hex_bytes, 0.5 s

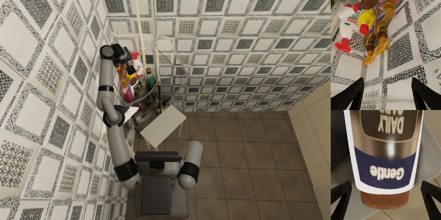R 124 1683 253, -5 100 5, 64 0 77, 89. L -261 739 711, -30 86 40, -78 2 -62, 59. Camera 1229, 0 88 47, 100 0 0

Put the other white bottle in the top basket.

8037F6806800800800000800800800800800800553
